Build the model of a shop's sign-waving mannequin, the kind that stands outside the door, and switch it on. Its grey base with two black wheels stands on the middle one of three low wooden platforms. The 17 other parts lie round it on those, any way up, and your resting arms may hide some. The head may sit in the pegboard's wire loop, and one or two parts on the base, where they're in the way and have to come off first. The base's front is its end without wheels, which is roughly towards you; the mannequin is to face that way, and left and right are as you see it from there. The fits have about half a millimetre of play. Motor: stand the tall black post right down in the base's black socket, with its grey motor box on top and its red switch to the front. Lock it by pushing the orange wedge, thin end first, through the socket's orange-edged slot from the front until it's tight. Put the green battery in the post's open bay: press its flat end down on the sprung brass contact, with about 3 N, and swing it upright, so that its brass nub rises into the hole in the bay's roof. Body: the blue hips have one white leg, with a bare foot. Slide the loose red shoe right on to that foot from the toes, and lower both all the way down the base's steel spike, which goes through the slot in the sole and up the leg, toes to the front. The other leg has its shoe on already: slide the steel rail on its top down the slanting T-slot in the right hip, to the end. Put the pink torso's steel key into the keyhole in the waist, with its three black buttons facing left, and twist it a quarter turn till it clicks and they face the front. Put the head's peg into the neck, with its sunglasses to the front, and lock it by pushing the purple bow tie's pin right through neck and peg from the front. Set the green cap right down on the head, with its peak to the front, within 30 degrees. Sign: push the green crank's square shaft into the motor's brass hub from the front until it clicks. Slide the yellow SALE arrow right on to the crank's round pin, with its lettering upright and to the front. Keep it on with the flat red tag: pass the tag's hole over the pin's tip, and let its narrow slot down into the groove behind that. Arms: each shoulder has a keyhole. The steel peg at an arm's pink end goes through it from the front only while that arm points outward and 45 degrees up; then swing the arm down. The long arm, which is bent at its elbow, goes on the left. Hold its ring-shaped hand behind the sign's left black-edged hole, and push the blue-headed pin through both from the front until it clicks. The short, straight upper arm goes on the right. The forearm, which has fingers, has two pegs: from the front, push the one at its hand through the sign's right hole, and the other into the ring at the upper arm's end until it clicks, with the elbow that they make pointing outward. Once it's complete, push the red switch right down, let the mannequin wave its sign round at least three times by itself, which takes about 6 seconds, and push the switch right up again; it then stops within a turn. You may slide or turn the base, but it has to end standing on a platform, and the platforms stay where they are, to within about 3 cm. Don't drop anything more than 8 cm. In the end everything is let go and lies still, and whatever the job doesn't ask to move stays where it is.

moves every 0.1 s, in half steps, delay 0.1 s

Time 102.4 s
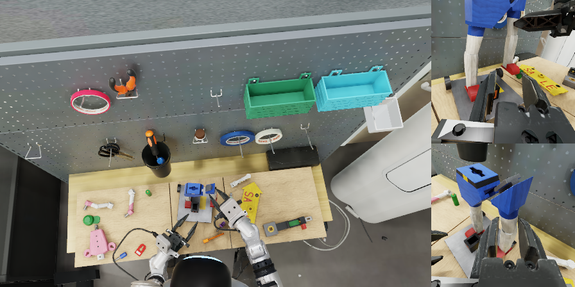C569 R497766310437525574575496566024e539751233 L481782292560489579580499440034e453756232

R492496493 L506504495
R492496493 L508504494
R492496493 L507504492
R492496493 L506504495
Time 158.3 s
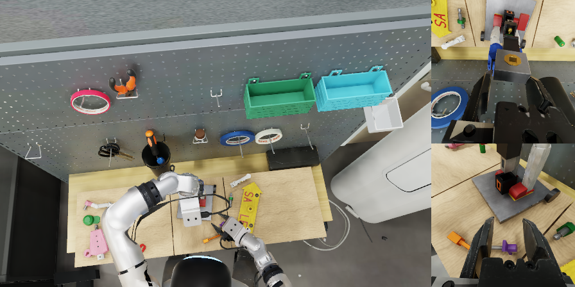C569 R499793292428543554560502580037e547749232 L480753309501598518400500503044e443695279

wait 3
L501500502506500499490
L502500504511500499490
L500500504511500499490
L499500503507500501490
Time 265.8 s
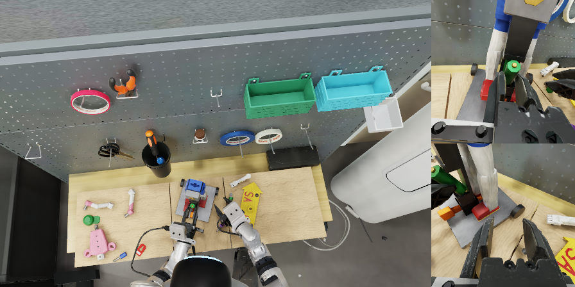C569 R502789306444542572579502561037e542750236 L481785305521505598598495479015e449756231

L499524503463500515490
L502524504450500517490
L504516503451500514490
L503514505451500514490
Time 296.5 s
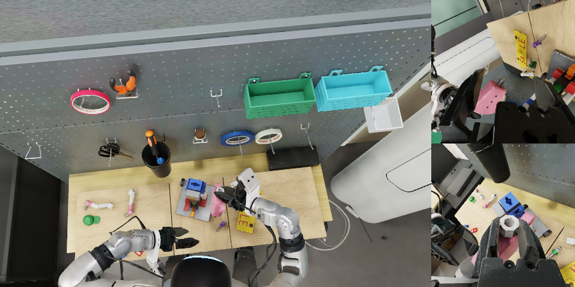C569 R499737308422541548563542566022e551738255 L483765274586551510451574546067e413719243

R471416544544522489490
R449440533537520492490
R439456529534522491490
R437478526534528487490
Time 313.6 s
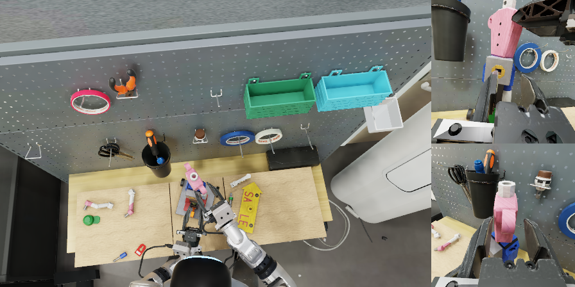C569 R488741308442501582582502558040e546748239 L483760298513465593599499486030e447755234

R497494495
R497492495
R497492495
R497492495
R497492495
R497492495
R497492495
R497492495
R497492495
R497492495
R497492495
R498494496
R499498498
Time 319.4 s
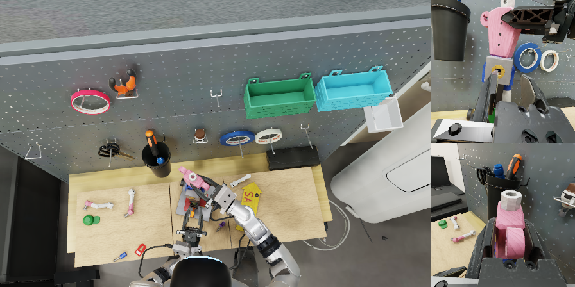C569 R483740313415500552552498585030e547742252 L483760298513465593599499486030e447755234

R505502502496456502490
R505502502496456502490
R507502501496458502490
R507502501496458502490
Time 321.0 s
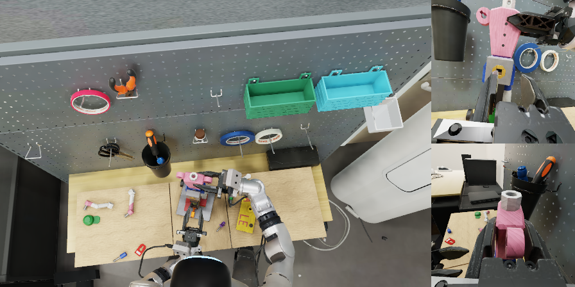C569 R483740313401500514514500599031e543735263 L483760298513465593599499486030e447755234

R512500501502502499510
R520498503
R517496502
R515490503503504505500
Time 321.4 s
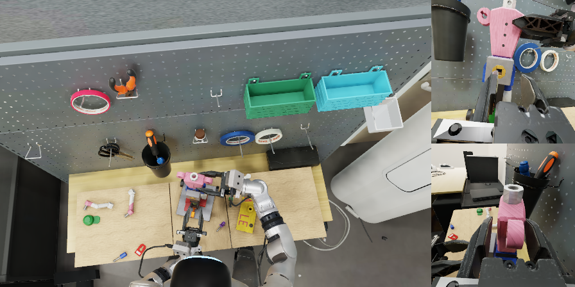C569 R486742313401502513513501599041e544735263 L483760298513465593599499486030e447755234

R513490504503504505500
R518490504502504504500
R517492502504504503500
R517492502504504503500
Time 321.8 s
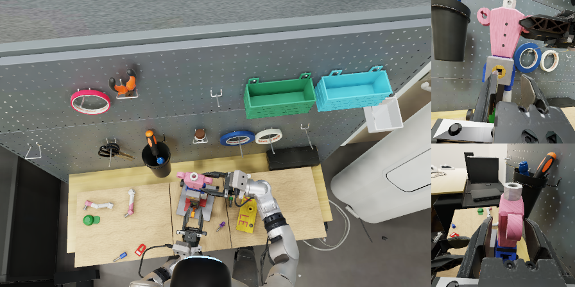C569 R489741312401501513513501599041e546735262 L483760298513465593599499486030e447755234

R515492503502504504500
R510492506502506504500
R505492506502506504500
R501494506504504503500
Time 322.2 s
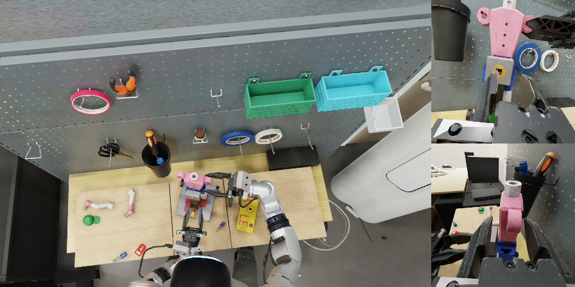C569 R490741311401501513513501599041e547735261 L483760298513465593599499486030e447755234

R502492508504504503500
R500494509504506503500
R499492507504506503500
R499492507504506503500
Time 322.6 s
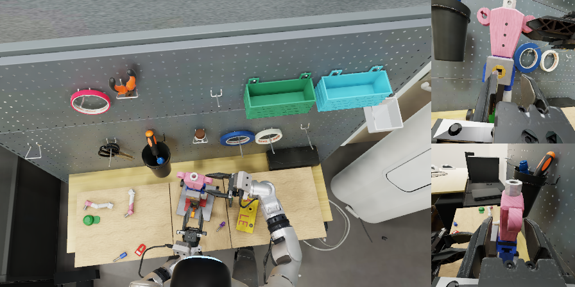C569 R490741311401501513513501599041e547735261 L483760298513465593599499486030e447755234

R500492509504504503500
R500494509502504504500
R500494509502506504500
R497490508504506503500
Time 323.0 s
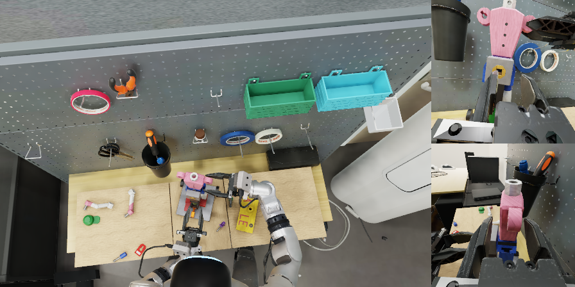C569 R491742311401501513513501599041e547735261 L483760298513465593599499486030e447755234

R499490507504506503500
R500494509504506503500
R502494508502504504500
R500496509502504504500
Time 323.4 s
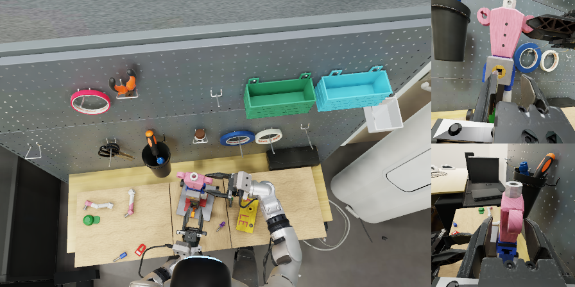C569 R490741311401501513513501599041e547735261 L483760298513465593599499486030e447755234

R500494509
R497490508504506503500
R499490507504504503500
R499490507504504503500
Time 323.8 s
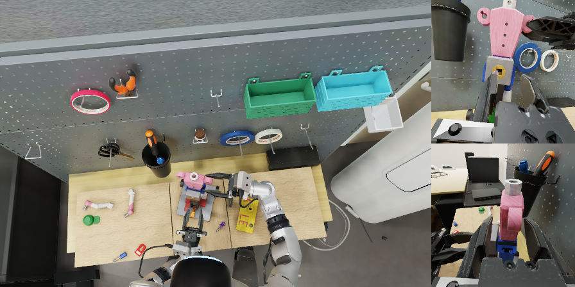C569 R490741311401501513513501599041e547735261 L483760298513465593599499486030e447755234

R500494509504506503500
R500492509504506503500
R499492507504504503500
R506496503505508504500 L468514490488498495500
R515500499504512507500 L437526478478498491500
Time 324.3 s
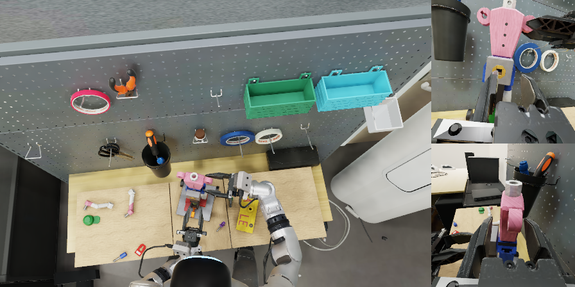C569 R491742311401501513513501599041e548736260 L483761297514466593599500485030e444754233

R520498499507516510500 L439476500473512491500
R522490504508518512500 L462418531478528496500
R522488507511518512500 L497374547493532490504
R520488508508518512500 L526364545504528482500
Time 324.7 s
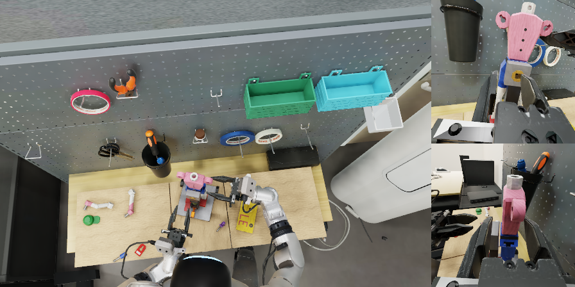C569 R494743310402497520520500598041e549738257 L474753299525478594596497474031e432748232

R517488507508518512500 L535358538518522477505
R516488505507516510500 L529356534525518478500
R519486506507516510500 L531356529523516479500
R519488506507516510500 L531356529522514482500
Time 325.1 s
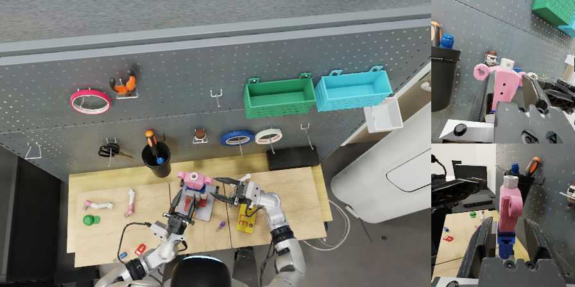C569 R497743309404492526526499596041e551740253 L481728305532463587591487461035e428744242

R518488504506516508500 L521388563502498495500
R517488502506514508500 L514420601484484504500
R515488499505514509495 L508464629458470515505
R515490499506514511495 L503494636444464522505
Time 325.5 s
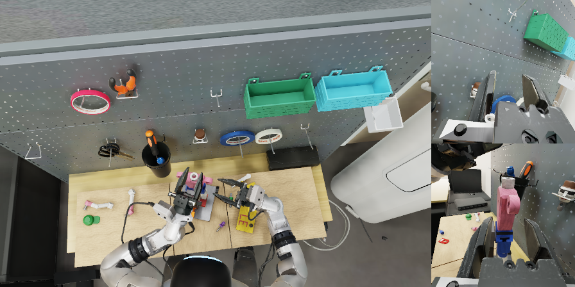C569 R499742308406488531532498595039e552741250 L486711319529466589592485464037e433740258

R516490496506514511495 L506526621432470535500
R514490493504516512500 L511540600429480541500
R507492487504512512500 L497566578426492540500
R503492485503508510500 L481584568424498535500
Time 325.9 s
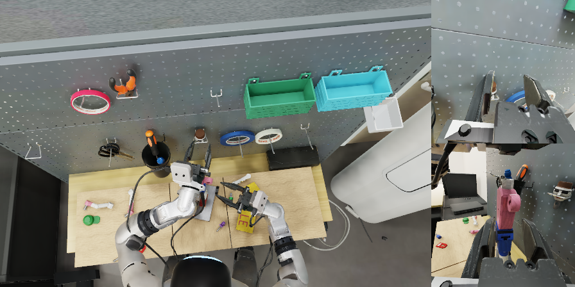C569 R501742306408484536537500593035e552743246 L490717337521509597598496479039e441731273

R497492486502506508500 L468574548435498522500
R492494484499504507500 L469550532448498513500
R488496481499502507500 L481518515472498503500
R485498481498500505500 L488496511489498497500
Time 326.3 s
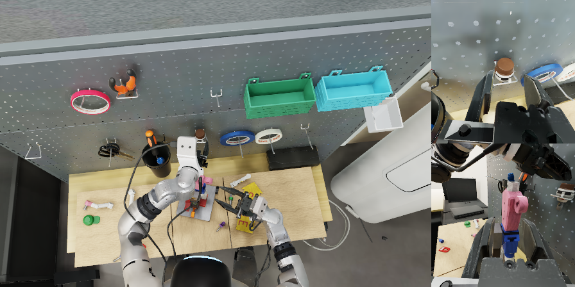C569 R500742302409481536537501593035e553744243 L486732343517545588598503480039e443724278

R482498478497500506500 L495480507
R479500477497500508500 L496474509503498494500
R469500484503502510500 L495474507504498495500
R461500491506504512500 L495474507504498495500
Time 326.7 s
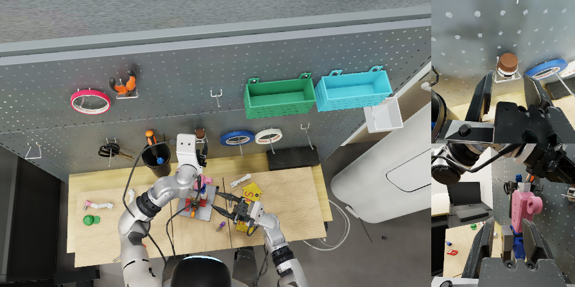C569 R496742299409477534534505594035e551745241 L486733343517546587598502480039e444724278

R454504499509506513500 L497472508504498495500
R452506502511508512500 L497472508504498495500
R454504503510506511500 L496472509506498495500
R462502500509504509500 L497472506506498495500
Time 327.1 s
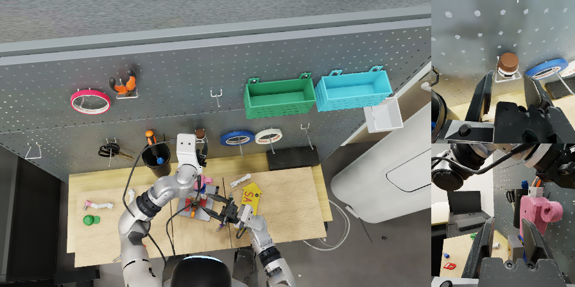C569 R488742298412468534535503594035e544748242 L486733343517547587598502479039e444724278

R478502500506504503500 L495472507506498495500
R488502499 L495472507506498495500
R495500498 L495472507506498495500
R496498500 L495472507506498495500
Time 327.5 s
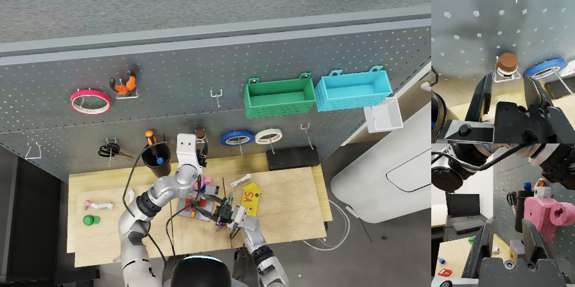C569 R486743298412466534536501593035e541749242 L486732343518546587598502479039e444724278

R496498500 L495474507504498495500
R496498500 L493474508504496495500
R496498500 L493474508504496495500
R496498500 L493474508506496495500
L495474507505498493500
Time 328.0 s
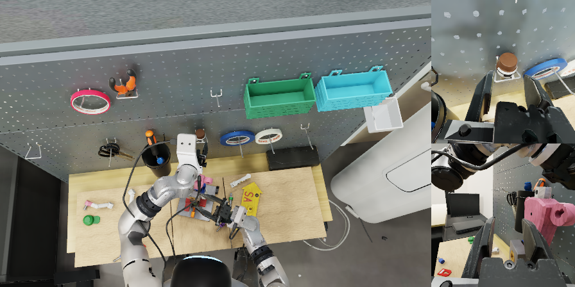C569 R485743298413466535536501593035e541749242 L486732343518547587598502479039e444724278

L496472509506498495500
L496472509506498495500
L493472508504496495500
L493472508504496495500
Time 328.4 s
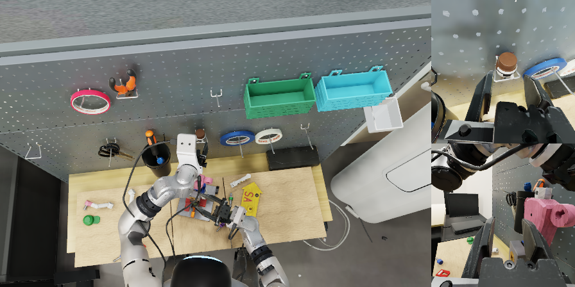C569 R485743298413466535537501593035e541749242 L487733343518547587598502479039e444724278

L493472508504496495500
L496472509506498495500
L496470509506498495500
L496470509506498495500
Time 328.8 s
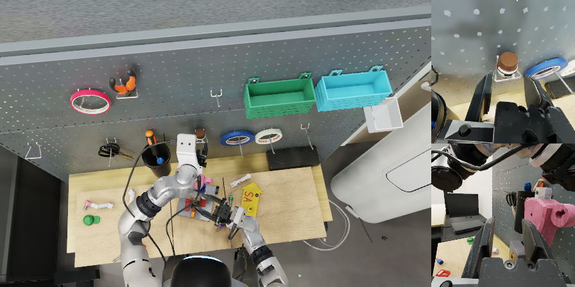C569 R485743298413466535537501593035e541749242 L486733343518547587598502479039e444724278

L496472509506496495500
L494472510506496495500
L496472518508496494500
L497474524509496491500
L496474527510496493500
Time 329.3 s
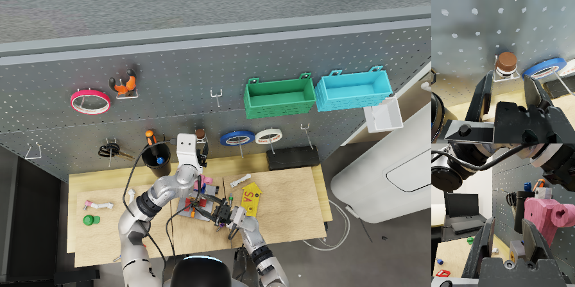C569 R485743298413466535537501593035e541749242 L487733344519547587598500479039e444724278

L496472522511496494500
L496472522509496495500
L497470524511496494500
L496472527511496494500
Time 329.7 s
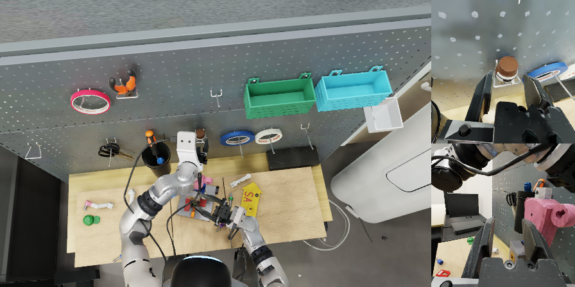C569 R485743298413466535537501593035e541749242 L487733346519545587598500479039e445724278

L495472525511496494500
L496470518509496495500
L496468513509496495500
L497468511507498496500
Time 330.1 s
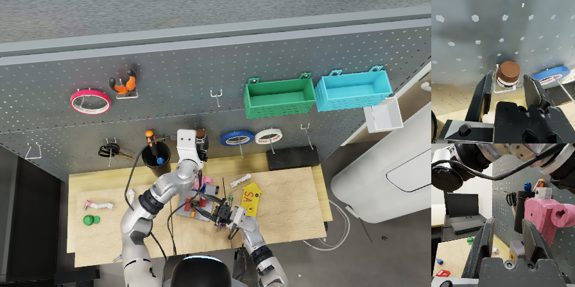C569 R485743298413466535537501593035e541749242 L487734348518544588598499480039e445724279

L495468512507496496500
L496470509507498496500
L496472509507498496500
L494470510507498496500
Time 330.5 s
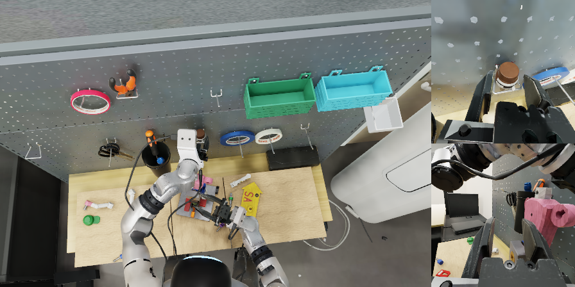C569 R485743298413466535537501593035e541749242 L487734348519544588598499480039e446724279

L494470510507496496500
L493470508507496496500
L493470508507496496500
L494470510507496496500
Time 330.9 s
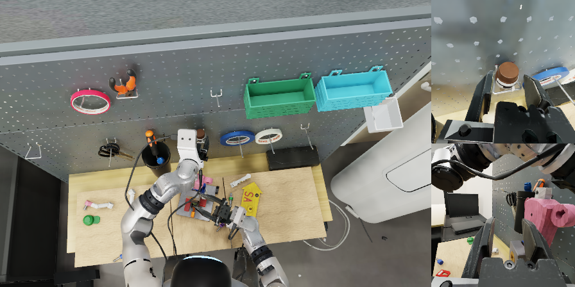C569 R485743298413466535537501593035e541749242 L487734348519543588598499480039e446724279

L494470510507498496500
L494472510506498495500
L494470510507496496500
L491470509507496496500
L491472509507496496500
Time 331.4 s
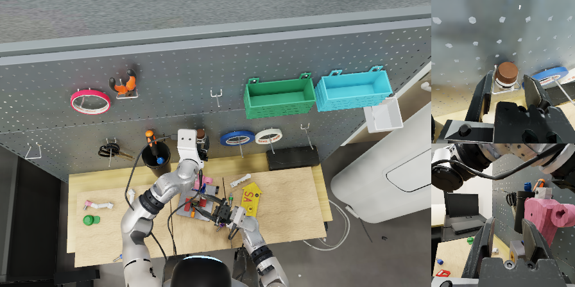C569 R485743298413466535537501593035e541749242 L487734348519543588598499480039e446724279

L493472508507496496500
L493470508507496496500
L491474514507496496500
L493476517507496496500
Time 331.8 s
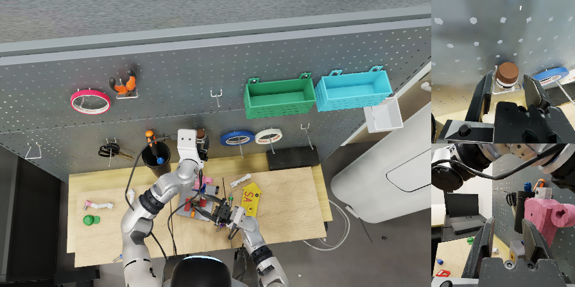C569 R485743298413466535537501593035e541749242 L487733348518543588598499480039e446724279

L493478522507496496500
L494478523506496499500
L494472519508498498500
L494470514507498496500
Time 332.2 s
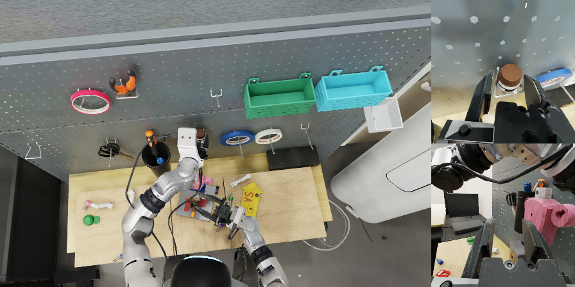C569 R485743298413466535537501593035e541749242 L487735350518543588598500480039e446724279

L494470510507498496500
L492470511507496496500
L492470511507496496500
L492470511507496496500
L492470511507496496500
L494470510507496496500
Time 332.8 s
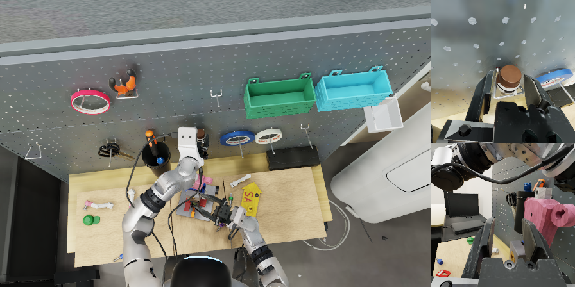C569 R485743298413466535537501593035e541749242 L487734350518543589598500480039e446723279

L493474508505496497500
L496482505
L496486505
L497488504
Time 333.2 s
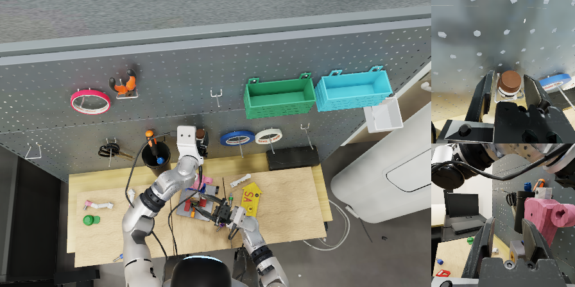C569 R485743298413466535537501593035e541749242 L487732351517541589598500481039e447723279

L497488504
L499488503
L499488503
L499488503
L499488503
L499488503
L499492503
L499492503
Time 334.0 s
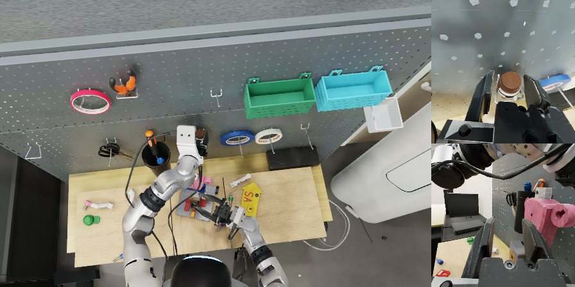C569 R485743298413466535537501593035e541749242 L487732351517541589598500481039e447722280

L499494503
L499494503
L499494503
L498494501
L498494501
L498494501
L499494503
L499494503
L498494501
L500500500
L502506499500502500500
L502508499
L503514496498502501500
L503518494496502502500
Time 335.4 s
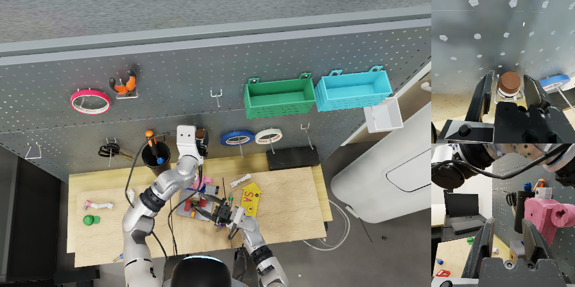C569 R485743298413466535537501593035e541749242 L487732351518541589598499481039e447723279

L503520494495502503500
L503518494495502503500
L504516495
L504514495
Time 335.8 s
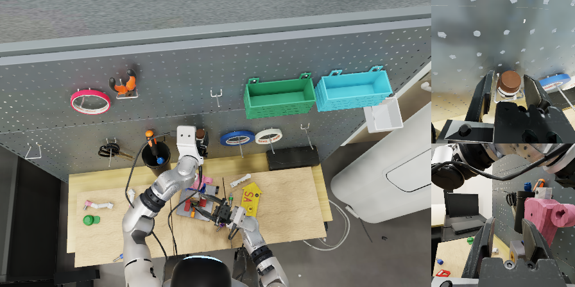C569 R485743298413466535537501593035e541749242 L487732351518541589598499481039e447723279

L504514495
L504514495
L504512495
L503512496
L503512496
L503512496
L503512496
L503512496
L502512495
L502512495
L503512496
L505516493497504504500
L506522490496506505500
L506522490496506505500
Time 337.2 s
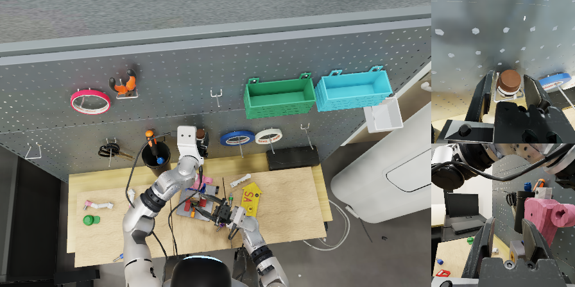C569 R485743298413466535537501593035e541749242 L487734350518542589598500480039e447723279

L503516492496504505500
L502514495
L500512496
L502510495
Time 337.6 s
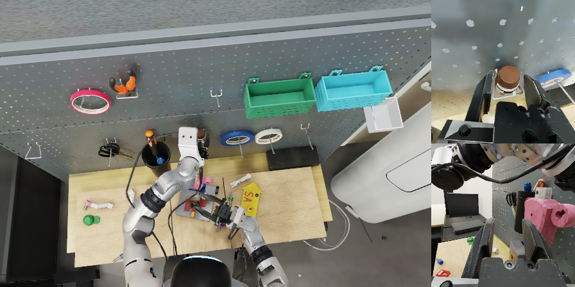C569 R485743298413466535537501593035e541749242 L488734350519543588598500479039e447723279

L500512496
L503510496
L503510496
L501510497
L503510496
L501510497
L500510496
L501510497
L501510497
L503510496498502501460
L501510497498502501460
L503512496496502502471
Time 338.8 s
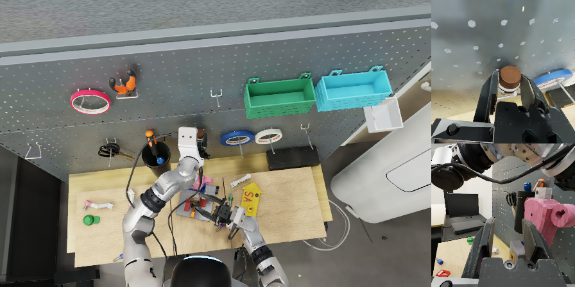C569 R485743298413466535537501593035e541749242 L487734350518543588598501479029e447723279

L503512496496502502472
L503512496496502502472
L503510496
L503510496
L503512496
L504510495
L503510496
L504512495
L504512495
L503512496
L504510495
L502512495
L504512495
L504510495
L504512495
L503500494
L503490494
L503474494
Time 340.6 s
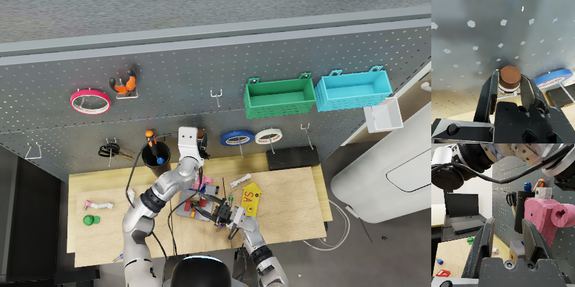C569 R485743298413466535537501593035e541749242 L487734350518543588598502479028e447722280

L503462494
L503454494
L501450493
L502448495
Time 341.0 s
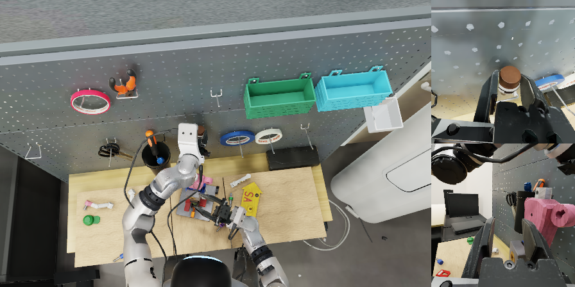C569 R485743298413466535537501593035e541749242 L488724350518542589598502479028e448718281

L499450494
L500474496
L502496495
L501508497
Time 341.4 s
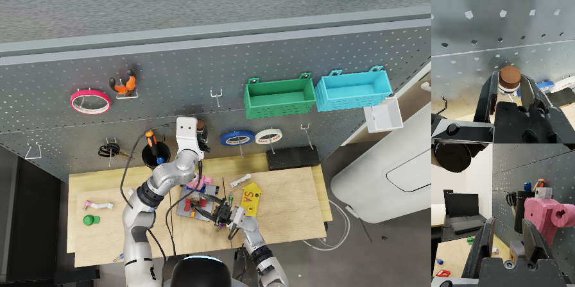C569 R485743298413466535537501593035e541749242 L487717349518543589598502479028e449713282

L503506496
L503506496
L503506496
L503506496
L504506498
L504506498
L504506498
L503504496
L503504496
L503504496
L504504498
L504504498
